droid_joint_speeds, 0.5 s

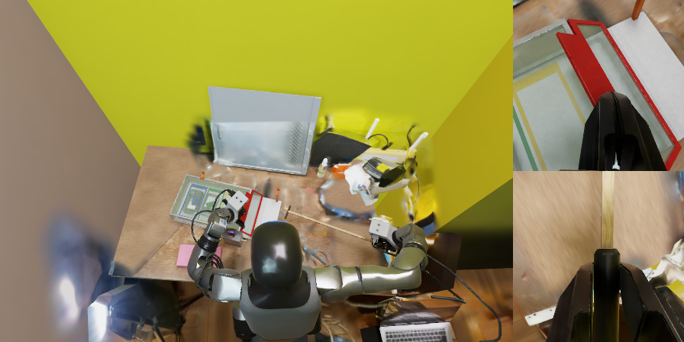R joints 2 -100 31 24 45 -20 60, 162 -369 92, 12 28 -95, 90 -44 -1, 18. L joints -35 40 -11 -25 -17 78 -33, 307 100 87, 47 -48 -74, -71 -70 1, 0. Camera -143 41 1156, 50 1 -87, -3 -100 -2

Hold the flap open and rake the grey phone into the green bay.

[0.01, 0.00, 0.00, 0.02, 0.02, -0.03, 0.01, 1.00, -0.13, -0.19, -0.02, -0.21, 0.00, 0.37, 0.14, 1.00]
